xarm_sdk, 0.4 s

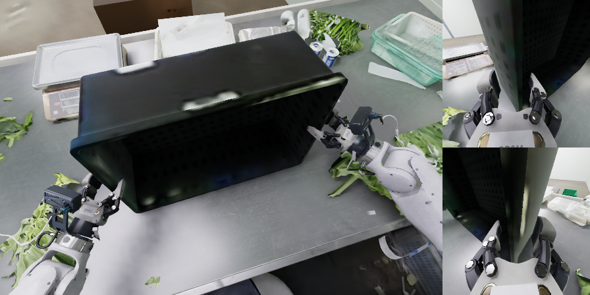R 494 -347 226, 83 55 0, 55 -83 0, 65. L 493 234 226, 83 -56 0, -56 -83 0, 64. Camera 201 31 798, 45 -14 -88, -30 -95 0
right.set_servo_cartesian([494.2, -347.1, 226.3, 166.4, -89.7, 47.3])
right.set_gripper_position(437)
left.set_servo_cartesian([493.4, 233.8, 225.6, 143.1, -89.8, 3.0])
left.set_gripper_position(430)

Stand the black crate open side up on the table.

right.set_servo_cartesian([493.6, -345.9, 226.8, 170.7, -89.8, 43.4])
right.set_gripper_position(0)
left.set_servo_cartesian([493.3, 232.8, 223.7, 109.9, -89.8, 36.1])
left.set_gripper_position(0)
